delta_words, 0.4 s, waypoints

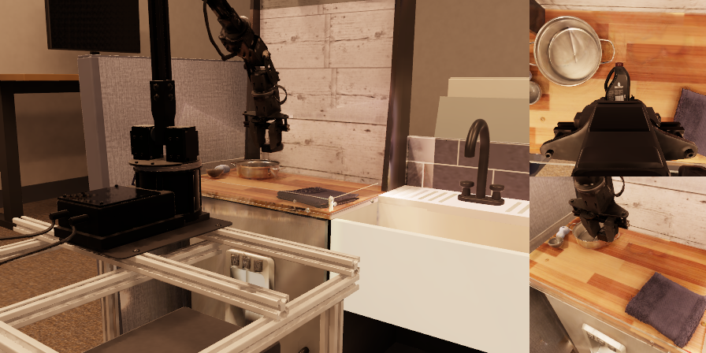R 7 118 1010, 13 96 24, 82 3 -57, 24. Camera 203, 0 18 98, 100 0 0

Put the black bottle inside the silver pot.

R left 3 down 1 away 4 tipnear 1 cw 2 close 24
